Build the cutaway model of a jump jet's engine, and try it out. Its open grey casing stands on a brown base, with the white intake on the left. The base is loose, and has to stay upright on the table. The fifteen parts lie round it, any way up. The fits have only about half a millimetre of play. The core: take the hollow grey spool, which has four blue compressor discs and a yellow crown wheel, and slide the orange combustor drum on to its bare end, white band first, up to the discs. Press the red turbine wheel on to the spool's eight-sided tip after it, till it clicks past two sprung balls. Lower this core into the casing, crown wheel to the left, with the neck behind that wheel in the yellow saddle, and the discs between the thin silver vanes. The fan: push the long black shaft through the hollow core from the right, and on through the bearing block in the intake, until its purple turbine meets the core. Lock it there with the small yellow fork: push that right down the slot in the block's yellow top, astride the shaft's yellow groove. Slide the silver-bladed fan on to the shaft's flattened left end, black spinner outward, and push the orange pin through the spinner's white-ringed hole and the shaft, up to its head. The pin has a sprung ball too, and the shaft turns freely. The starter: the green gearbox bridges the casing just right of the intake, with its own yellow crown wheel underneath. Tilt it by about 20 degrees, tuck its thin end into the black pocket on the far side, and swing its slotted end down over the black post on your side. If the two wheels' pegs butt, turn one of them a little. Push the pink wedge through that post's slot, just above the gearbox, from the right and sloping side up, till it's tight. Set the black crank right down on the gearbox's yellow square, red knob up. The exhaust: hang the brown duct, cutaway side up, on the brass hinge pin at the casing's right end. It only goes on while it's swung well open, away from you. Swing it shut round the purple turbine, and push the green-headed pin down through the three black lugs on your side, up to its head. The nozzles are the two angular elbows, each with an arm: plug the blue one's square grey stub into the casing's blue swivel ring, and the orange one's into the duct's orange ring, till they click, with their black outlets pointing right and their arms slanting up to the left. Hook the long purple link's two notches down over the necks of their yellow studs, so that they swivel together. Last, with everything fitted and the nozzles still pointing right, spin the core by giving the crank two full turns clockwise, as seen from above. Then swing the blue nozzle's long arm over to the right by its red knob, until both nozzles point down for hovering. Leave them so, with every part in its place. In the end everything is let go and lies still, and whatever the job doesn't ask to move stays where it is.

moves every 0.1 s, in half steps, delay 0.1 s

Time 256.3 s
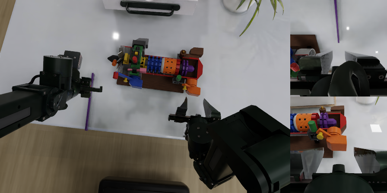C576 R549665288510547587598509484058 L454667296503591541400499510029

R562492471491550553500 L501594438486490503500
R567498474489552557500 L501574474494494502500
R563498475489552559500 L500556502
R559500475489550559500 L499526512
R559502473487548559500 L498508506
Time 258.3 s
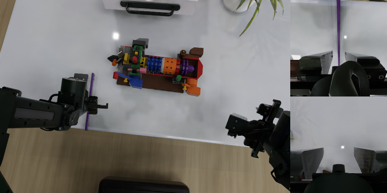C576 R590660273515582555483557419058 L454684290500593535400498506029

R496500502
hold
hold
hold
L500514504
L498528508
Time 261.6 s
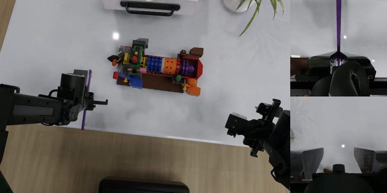C576 R589660273514582555483557420058 L454683292499594535400497506005

hold
L513486485498518498495
L524472467498538498495
L538464458498558498495
L546462457498570498495
L552460463496576498495
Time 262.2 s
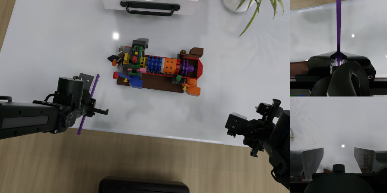C576 R589660273514582555483557420058 L460677285511594532407499536005

L554460465496578498495
L556462467496578498495
L556462471496576498495
L561462475496576498495
L563462477496576498495
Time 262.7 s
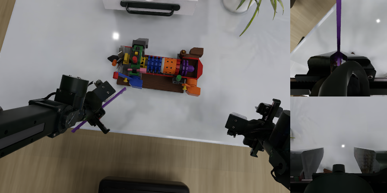C576 R589660273514582555483557420058 L472667279527595518443501582005

L569460480496578496495
L573458484496578496495
L586458493494576496495
L592460499492572496495
L597462515492552496495
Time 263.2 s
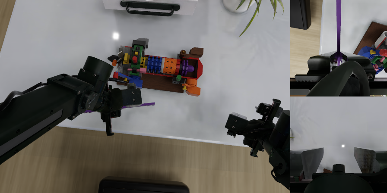C576 R589660273514582555483557420058 L491657280534594498499502600005

L598466529494532498495
L588480543494514498495
L577490552494506500495
L553510557494500500495
L539522558
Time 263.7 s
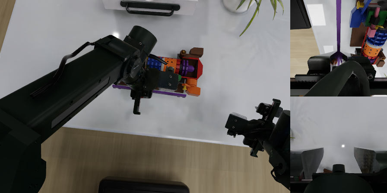C576 R589660273514582555483557420058 L512653293534594493514502599005

L518536545494498500495
L506542530
L499528512
L500510502
hold
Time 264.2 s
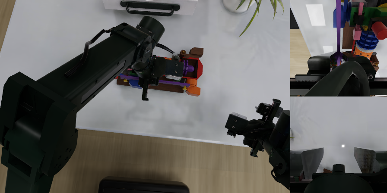C576 R589660273514582555483557420058 L514659301533594492512504599005

hold
L502502496
L502502496
hold
hold
hold
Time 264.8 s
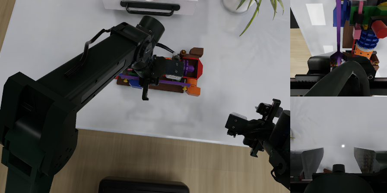C576 R589660273514582555483557420058 L514659300534594491513505599005

hold
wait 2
L500502502
L502502506
L502502504
L500502502
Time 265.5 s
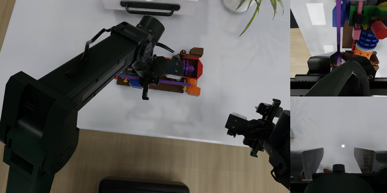C576 R589660273514582555483557420058 L515660301534594491513505599006

L500508500
L500514500
L500514500
L500516500
L500516502
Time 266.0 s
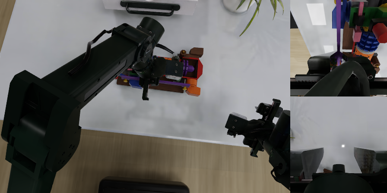C576 R589660273514582555483557420058 L514662301534594490513505599006

L500512502
L500510502
L502510502
L500512500500500502495
L500512500
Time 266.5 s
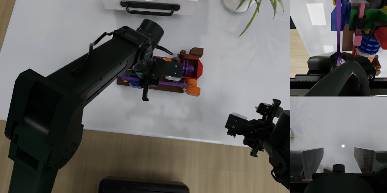C576 R589660273514582555483557420058 L514665301534594490513506599006

L500510500
L502510502502500504495
L502510502
L500500500500500500495
hold
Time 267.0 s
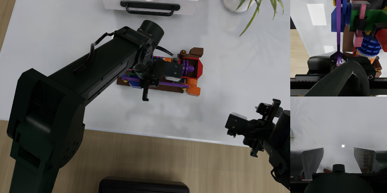C576 R589660273514582555483557420058 L514665301533594490513506599006

hold
hold
L502502498500500500528
L502502498500500500528
L502500500500500500520
hold
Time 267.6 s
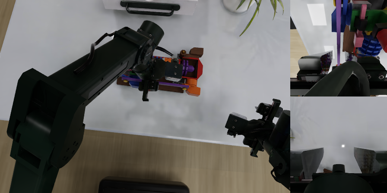C576 R589660273514582555483557420058 L514665301533594490513506599032

hold
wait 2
L492478500
L484456501
L469436486500496496500
L458430470502494492500
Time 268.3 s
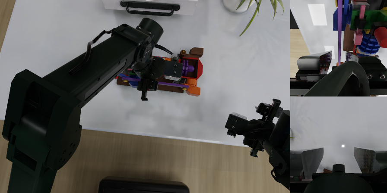C576 R589660273514582555483557420058 L512659300534594490512507599032

L441436479505484480500
L432440500506474470500
L420438540510466461500
L419434566510464459500
L443452585508470466500
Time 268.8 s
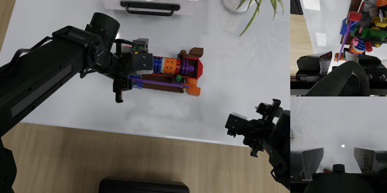C576 R589660273514582555483557420058 L494645302555583502492503600032

L465470590506478472500
L499502562505490484500
L516522533502496494500
L515518513
L506504508
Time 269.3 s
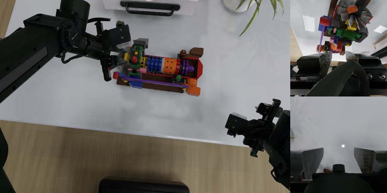C576 R589660273514582555483557420058 L492645314564576510482502598032

L498496508
L498496506
L498498504
L498498504
L498498502
L498498502
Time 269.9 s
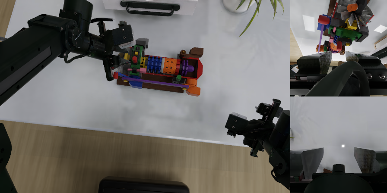C576 R589660273514582555483557420058 L493645315564576511482501598032

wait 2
L506510504
L514522505
L524532507
L528534504
L522526505
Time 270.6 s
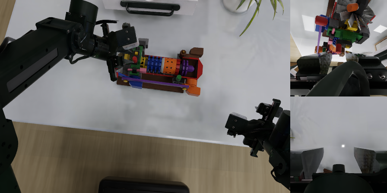C576 R589660273514582555483557420058 L496650316564576511482501598032

L516518505
L508510504
L504504502
hold
hold
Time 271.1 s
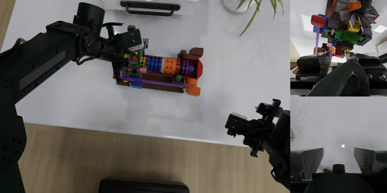C576 R589660273514582555483557420058 L498652316564576511482501598032

hold
L502504500
hold
L502502500500502498467
L502500500500500498467
L502500500500500498482
L500500500500500498487
L500498500500502498487
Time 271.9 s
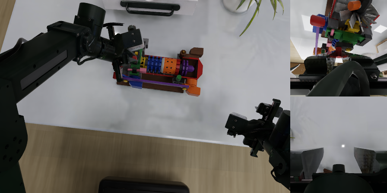C576 R589660273514582555483557420058 L498652316564576511482501598014

L500498500500502498487
hold
hold
L490500503
L480500505
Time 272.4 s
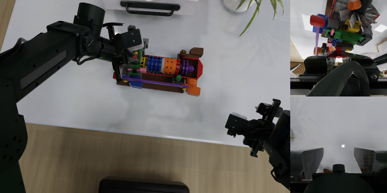C576 R589660273514582555483557420058 L498652316565575510482501598014

L473500514
L473500521
L480500529
L486500535
L498500536
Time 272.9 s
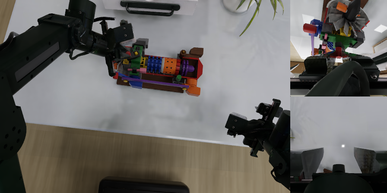C576 R589660273514582555483557420058 L492652322565575511482502598014

L508498534
L518498529
L523500525
L531500516
L535500510
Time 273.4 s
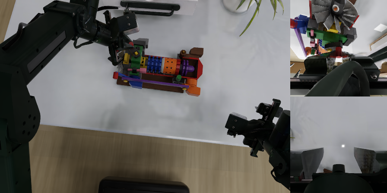C576 R589660273514582555483557420058 L496652329565575510483501599014

L538500500
L538502492
L533502482
L529502476
L520502469
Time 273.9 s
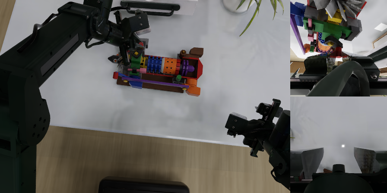C576 R589660273514582555483557420058 L504652327565575510483501599014

L514502465
L502502464
L494502464
L484502467
L476502471
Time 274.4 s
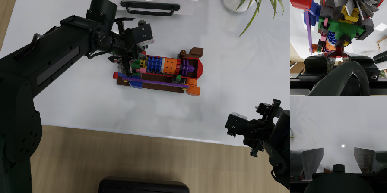C576 R589660273514582555483557420058 L504652319565575511483501598014

L469502480
L463502486
L462500498
L460500506
L465500518
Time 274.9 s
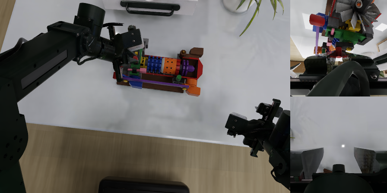C576 R589660273514582555483557420058 L497652317566575510483502598014

L469500526
L480500533
L488500537
L502500536
L510500534
